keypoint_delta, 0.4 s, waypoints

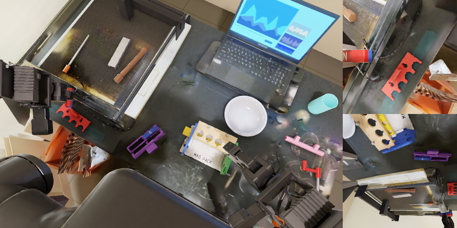R 166 585 60, -44 64 63, -48 -76 44, 33. L -366 697 263, 0 97 23, -100 0 -2, 18. Camera 899, 0 96 28, 100 0 0

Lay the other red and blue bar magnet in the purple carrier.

R500500500502503499498496502 L625538438557500500517498480
